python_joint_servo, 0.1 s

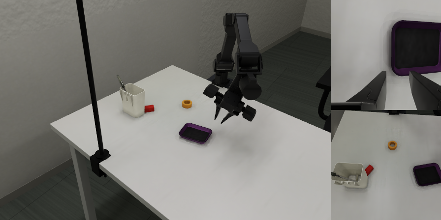R joints 38 117 96 -65 24 23, 362 193 89, 29 -28 -91, 18 -92 34, 22. Camera 1213 609 767, -65 -50 -57, -61 79 0
arm.servo_j([0.659, 2.047, 1.670, -1.130, 0.413, 0.409])
arm.gripper.move(0.022)

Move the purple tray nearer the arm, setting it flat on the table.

arm.servo_j([0.666, 2.063, 1.680, -1.132, 0.417, 0.424])
